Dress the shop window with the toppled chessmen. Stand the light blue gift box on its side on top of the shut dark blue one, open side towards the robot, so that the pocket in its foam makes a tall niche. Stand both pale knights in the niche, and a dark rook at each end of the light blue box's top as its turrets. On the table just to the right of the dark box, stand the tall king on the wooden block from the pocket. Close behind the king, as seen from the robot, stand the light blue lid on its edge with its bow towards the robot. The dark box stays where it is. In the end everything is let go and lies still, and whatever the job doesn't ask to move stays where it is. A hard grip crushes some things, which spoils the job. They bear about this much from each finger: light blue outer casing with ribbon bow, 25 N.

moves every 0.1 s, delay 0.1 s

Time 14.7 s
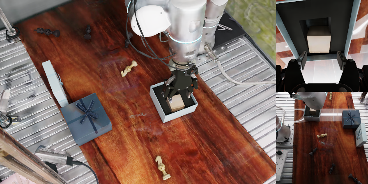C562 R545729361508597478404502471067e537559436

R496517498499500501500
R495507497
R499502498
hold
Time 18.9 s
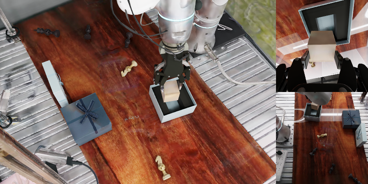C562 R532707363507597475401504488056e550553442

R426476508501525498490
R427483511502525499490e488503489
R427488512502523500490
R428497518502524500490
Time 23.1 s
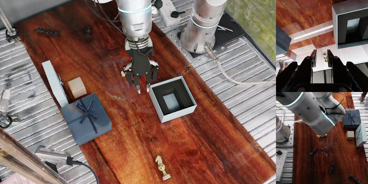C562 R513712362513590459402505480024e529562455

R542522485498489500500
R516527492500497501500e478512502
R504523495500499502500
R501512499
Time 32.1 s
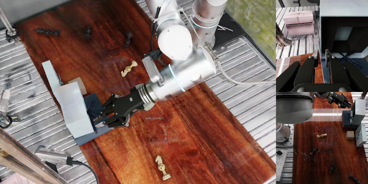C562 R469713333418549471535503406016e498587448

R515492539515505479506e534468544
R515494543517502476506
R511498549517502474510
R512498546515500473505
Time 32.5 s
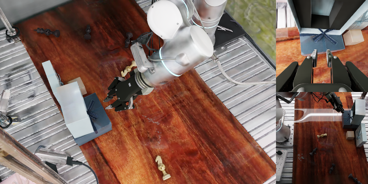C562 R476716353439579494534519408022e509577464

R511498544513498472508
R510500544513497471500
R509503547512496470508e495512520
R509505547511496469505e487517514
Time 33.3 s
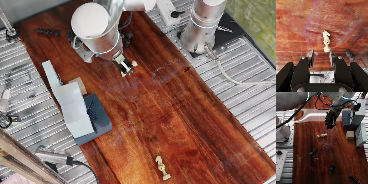C562 R491723398521593530567509426036e506586481

R514520532503496485500e489515501
R509523519502499494500e494507499
R505514509
R504506504
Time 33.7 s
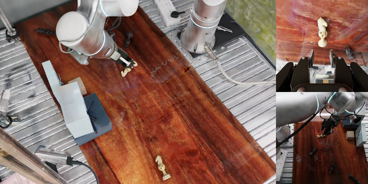C562 R496730409535587535571500430036e501593482

R501502501
hold
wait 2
R502505501
R505510503
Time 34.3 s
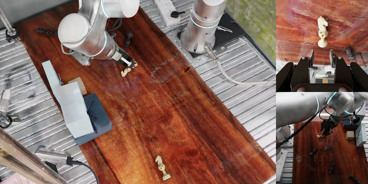C562 R496731409535587535572499430036e501593482

R508518506501500499500
R509525509
R508528509
R508527509
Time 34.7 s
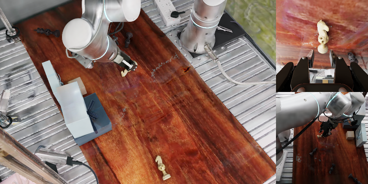C562 R498739411535587535572500430036e499596482

R505519506e496503495
R502512503501500500500e498499494
R499505501501500501470
R498501500500500501470
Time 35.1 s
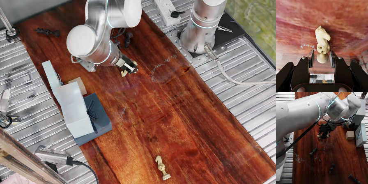C562 R499745412535586536572500430036e497598481

R499500500500500501470
R499500501500500501487
R499499501500500501490
R498498501500500501490
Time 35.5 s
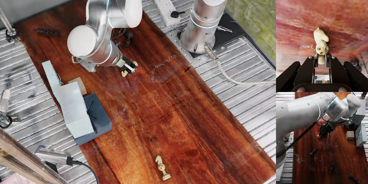C562 R498746412534587536572501430016e498597481

R495487500500499501490
R493477499500499502490
R486478495501496510490
R482485492502492516490
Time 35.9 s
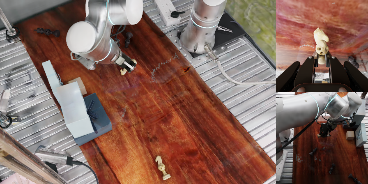C562 R496741412531588536572503431016e500594481

R489493488501489521490
R493498487500489525490
R499497483496490525490e528465487
R501495478491491523490e532467494
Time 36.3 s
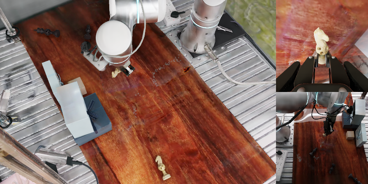C562 R487737403495593536574527438015e507584477

R495489468484494519490
R492486460479497515490
R485482454476501512490
R483482451475502509490
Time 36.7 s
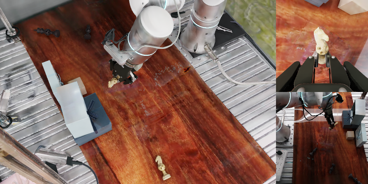C562 R482731384466594508569530434015e516577481

R477483450474506508490e495515520
R474484450474509508490e483524516
R472488456477511513490
R474493459479514516490
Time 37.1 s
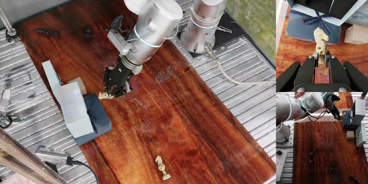C562 R473722361451584476559511420015e513583486

R489500465484514519490
R503503469487514521490
R511503475490512519490
R510503481493510516490e475509407
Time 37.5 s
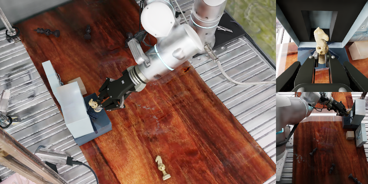C562 R466719348423558473535502406014e497594472

R493503490497508511490e490503437
R481501493500503507490
R478499501499503504490
R487498503500502502490
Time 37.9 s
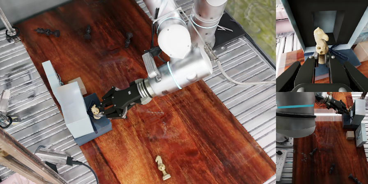C562 R464720343415547477526500403014e491596450

R497498501
R498498500
R498497500
R498497500
R498498500
R498498500
R498497500
R498497500
R498498500
R498498500
R498497500
R498497500
R499498500
R499498500
R498497500
R498497500
R498498500
R498498500
R498497500
R498497500
R498498500
R498498500
R498497500
R494498499
R490498498
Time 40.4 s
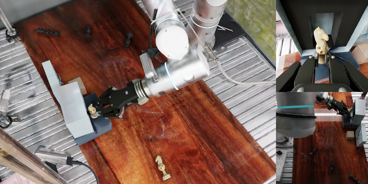C562 R462720344414546478525501403014e491597450

R485498497
R482499497499501501490
R481500497e503495496
R483502497e504493495
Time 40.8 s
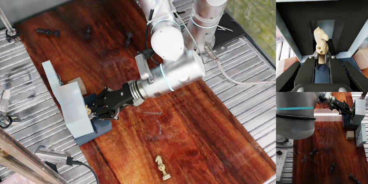C562 R458720342414546478525500403014e491597451

R484500496
R485500496
R487500496
R489500496
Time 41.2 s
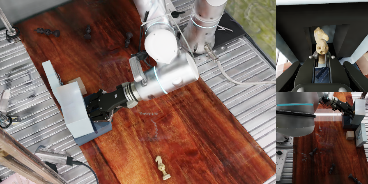C562 R453721341414545478525500403014e492596450

R489500497e504494495
R490500497e505492494
R492498499501500500514
R496499500500500500509
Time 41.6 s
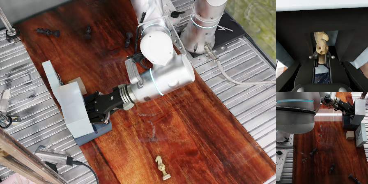C562 R450721339414546478525500403014e493595448

R497498500500501500509
R498499500
R504497500
R511496500499499501500e506491493
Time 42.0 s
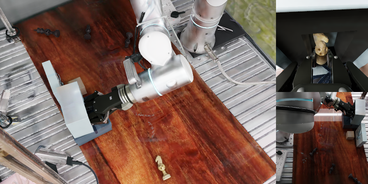C562 R449721339414546479524501403023e493594448

R521492502e509486492
R527490505
R538485502503497500500
R547480496504495499500
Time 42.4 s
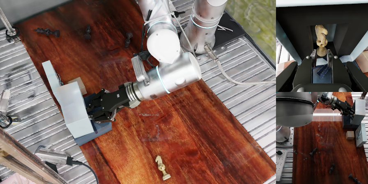C562 R457719341414546478525501403023e496590446

R552480481512490494500
R554485470521485489500
R550491461519479485505
R546500461518476482505e509490512
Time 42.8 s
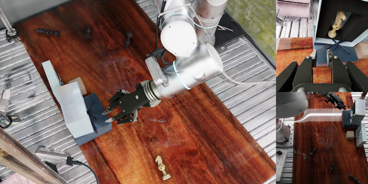C562 R478717335425562477544521413023e501583447

R534508468515475482507e499501516
R526505461509472484500
R522508464505470485505
R521506463503468487500
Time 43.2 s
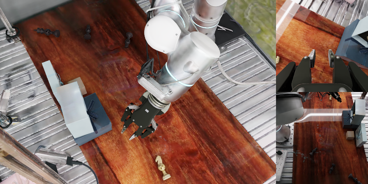C562 R496721321456583467582523447030e500585453

R525505466501468488505
R530503466500467489500
R539502470499465489500e487518488
R547499471497465489500e487519483
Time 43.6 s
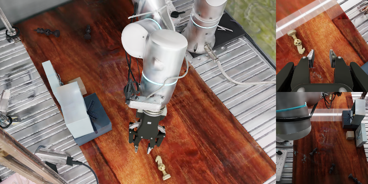C562 R511723307492589456600509499035e493595454

R543508478496472492500
R539515481496479493500
R525521487498488496500
R510520489499496499500
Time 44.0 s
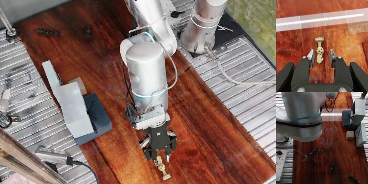C562 R527727300518587454593500537035e487604448

R502513495
R498507499
R498500499
hold
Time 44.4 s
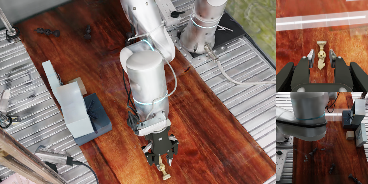C562 R528732298519587454592500539035e485609445

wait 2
R501505499
R503510499500500499500
R502522499
R501530497501501499500
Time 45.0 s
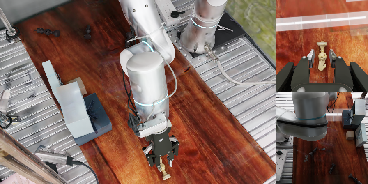C562 R529734297520586454592500540035e484610443

R500532496
R499529495
R498519495500500501500e498509487
R499511496e500504490
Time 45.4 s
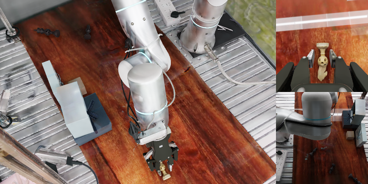C562 R530744295520587454592499539035e482617439

R498505498500499501471
R498501499500499501471
R499501500500500500472
R500501500500500500488
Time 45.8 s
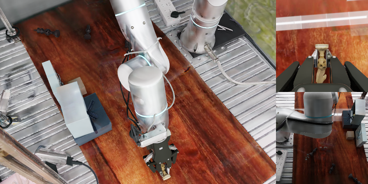C562 R530745294520587454592500540016e482618436

R498500500500500501492
R496498499500500501492
R495485499500500502492
R493472498499500503490
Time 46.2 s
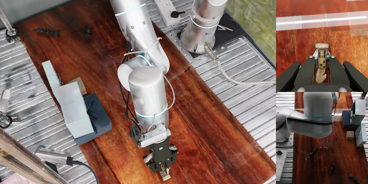C562 R529745294519587454592501540014e483616437

R483468510499495513490
R471474526501492521490
R463478537503489528490
R459480542504486532490
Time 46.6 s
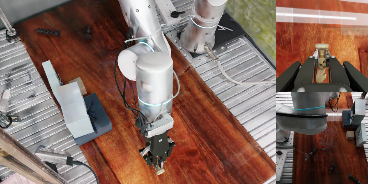C562 R521733299505589454586520547014e489602442

R459480544507484534490
R457480545509484535490e546443511
R459478544511484535490e551445505
R457480546513486534490
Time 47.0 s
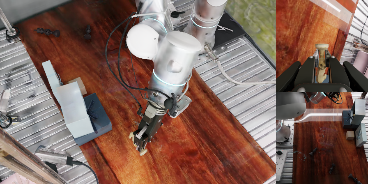C562 R505724314472587459554550568014e503581448

R458484545516487532490
R461487545518487530490
R463493544520488529490
R463499546522490528490
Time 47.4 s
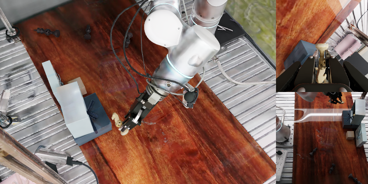C562 R488717330442575468514548587014e520567446

R465506545525491526490
R465510546526492525490
R463510536523494522490
R462510529520496518490e488514463
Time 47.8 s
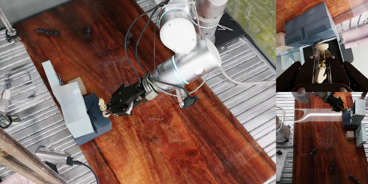C562 R472718346420557482489516598013e523566437

R466505511511498512490e490512474
R471501499504499507490
R481498496501500503490
R490497500
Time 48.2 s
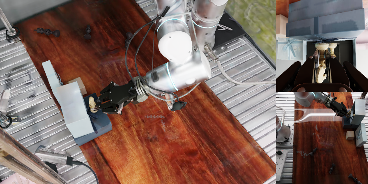C562 R461720349413547485484500599013e519570428

R497498500
R498499501
R498499501
R498499501
R498499501
R498499501
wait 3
R495501499
R490502498
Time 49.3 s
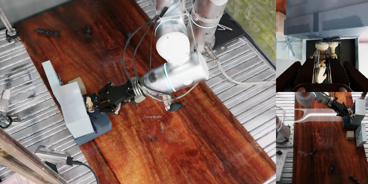C562 R460719349412546486484500599013e519570428

R485503497
R482503495500501500490
R482503494
R485504493
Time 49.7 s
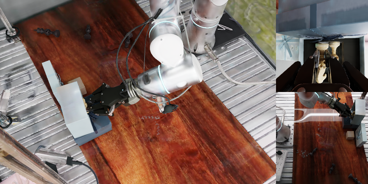C562 R454720348412546486485500599013e517572427

R488504494
R489503495
R490502496
R490502496
